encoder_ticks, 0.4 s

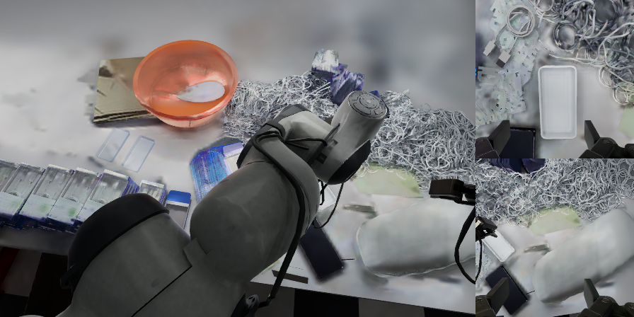R joints 15 -47 -20 -154 -21 126 18, 399 -361 345, 33 -6 -94, -17 -99 0, 88. L joints -55 38 15 -91 -13 127 -69, 516 -157 105, 0 0 -100, 55 -83 0, 88. Camera 152 30 898, 46 6 -89, 12 -99 0
2215,1510,1818,294,1804,3485,2257,88,1424,2482,2224,1014,1905,3495,1268,88

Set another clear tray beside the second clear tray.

2215,1510,1818,294,1804,3485,2257,87,1429,2529,2218,1063,1902,3488,1258,87
